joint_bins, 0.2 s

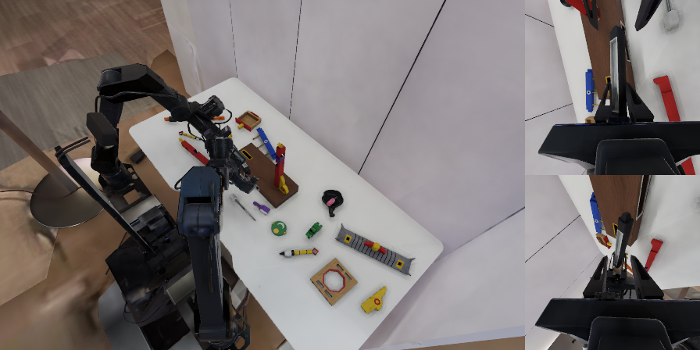R joints 50 119 -64 -13 -11 134, 336 26 142, 60 43 -67, -78 13 -62, 41. L joints -24 118 -57 -8 -22 79, 371 98 106, 36 -56 -75, -82 18 -54, 25. Camera 30 -471 900, 37 43 -82, 76 -65 0

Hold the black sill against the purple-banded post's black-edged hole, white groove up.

128 133 120 135 129 134 110 128 128 128 128 128 128 0
